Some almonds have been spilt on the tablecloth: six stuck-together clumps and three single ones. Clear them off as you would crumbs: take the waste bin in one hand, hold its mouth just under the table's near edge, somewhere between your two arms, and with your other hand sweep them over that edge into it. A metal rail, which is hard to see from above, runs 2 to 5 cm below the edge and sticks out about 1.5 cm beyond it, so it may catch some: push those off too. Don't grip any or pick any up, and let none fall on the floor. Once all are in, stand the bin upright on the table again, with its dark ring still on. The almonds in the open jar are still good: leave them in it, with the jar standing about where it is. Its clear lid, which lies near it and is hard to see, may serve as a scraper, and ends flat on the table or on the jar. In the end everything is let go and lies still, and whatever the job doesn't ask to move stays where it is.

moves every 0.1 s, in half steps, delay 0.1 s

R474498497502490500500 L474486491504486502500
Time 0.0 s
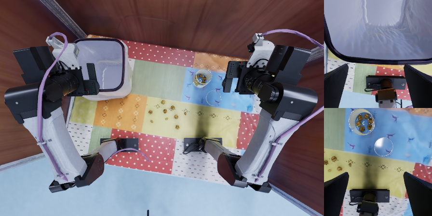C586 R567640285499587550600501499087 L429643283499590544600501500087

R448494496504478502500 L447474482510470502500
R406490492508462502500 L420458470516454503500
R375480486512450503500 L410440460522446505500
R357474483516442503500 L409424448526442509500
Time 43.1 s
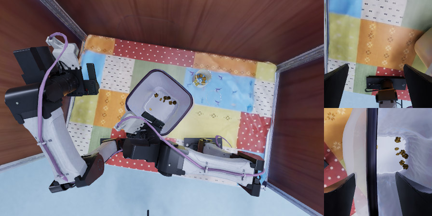C586 R482662248461573556565478573061 L429643283498590545600502500086

R505486480
R515468469
R520440459498500504505
R516410453503500512505
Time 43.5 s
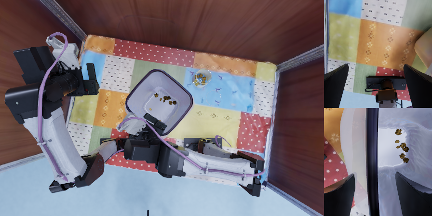C586 R486662245465577554564478573062 L429643283498590545600502500086

R520398453505502516505
R524396455505504518500
R524404463505506518500
R521414469505508518500
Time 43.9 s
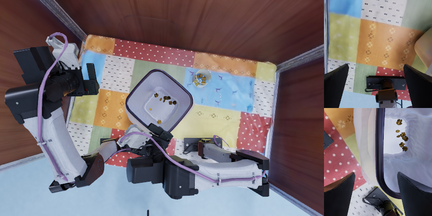C586 R491649234464578552562478576067 L429643283498590545600502500086

R509440486507508516500
R498462498507508514500
R496478506506506510500
R496480506506504508500
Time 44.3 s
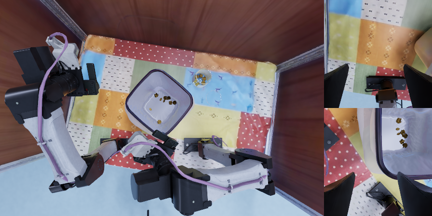C586 R493644232462576553565481574067 L429643283498590545600502500086

R496480504504502506500
R496480504504502506500
R498484504504500504500
R498492502
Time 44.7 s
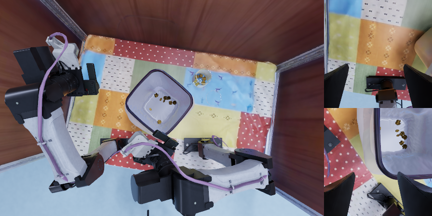C586 R493642232461574554566481573067 L429643283498590545600502500086

hold
hold
hold
hold
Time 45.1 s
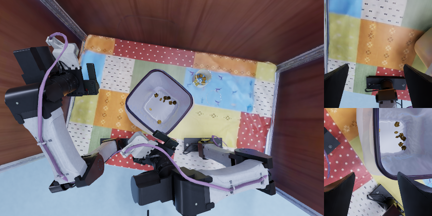C586 R492641232461574555566481573067 L429643283498590545600502500086

hold
hold
hold
hold
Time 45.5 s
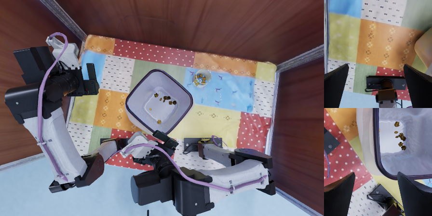C586 R492641232461574555566481573067 L429643283498590545600502500086

hold
hold
hold
hold
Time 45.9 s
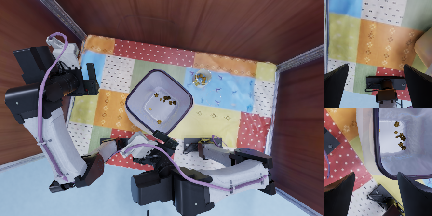C586 R492641232461574555566481573067 L429643283498590545600502500086

hold
hold
hold
hold
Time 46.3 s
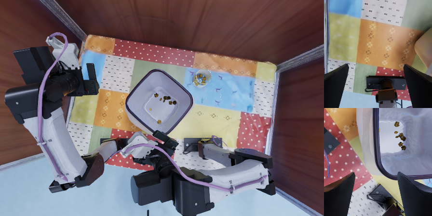C586 R492641232461574555566481573067 L429643283498590545600502500086

done
